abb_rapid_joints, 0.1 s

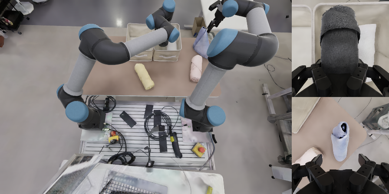R joints -198 -66 79 -102 -90 -59, 664 -479 236, 0 0 -100, 66 -75 0, 85. L joints -230 -44 54 -108 -81 -51, 660 -113 169, 20 1 -98, 2 -100 0, 67. Camera -187 5 1000, 35 0 -94, 3 -100 1
T_ROB_R: MoveAbsJ [-197.5,-66.3,78.7,-102.5,-90.0,-58.9], vmax, fine, tool0;
T_ROB_R: g_MoveTo 84.8;
T_ROB_L: MoveAbsJ [-230.0,-43.7,54.4,-108.0,-80.8,-50.8], vmax, fine, tool0;
T_ROB_L: g_MoveTo 66.7;

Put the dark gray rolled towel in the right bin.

T_ROB_R: g_MoveTo 85.0;
T_ROB_L: MoveAbsJ [-230.5,-41.5,51.3,-107.2,-80.6,-51.2], vmax, fine, tool0;
T_ROB_L: g_MoveTo 26.7;
